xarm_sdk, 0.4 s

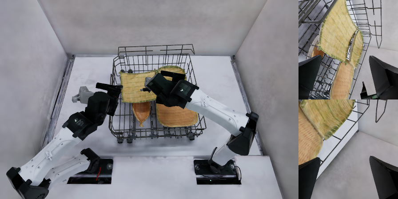R 295 -107 281, 79 -12 -60, 59 -13 80, 91. L 258 170 258, 90 -7 -43, 39 -31 87, 91. Camera -194 28 952, 53 -1 -85, 0 -100 1
right.set_servo_cartesian([295.0, -106.5, 281.4, 127.3, -2.1, 79.9])
right.set_gripper_position(841)
left.set_servo_cartesian([258.1, 170.4, 258.0, 116.4, -14.3, 78.4])
left.set_gripper_position(841)

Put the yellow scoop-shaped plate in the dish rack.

right.set_servo_cartesian([291.0, -107.5, 265.0, 129.4, 1.2, 79.7])
right.set_gripper_position(847)
left.set_servo_cartesian([258.2, 170.5, 257.8, 116.4, -14.4, 78.4])
left.set_gripper_position(850)
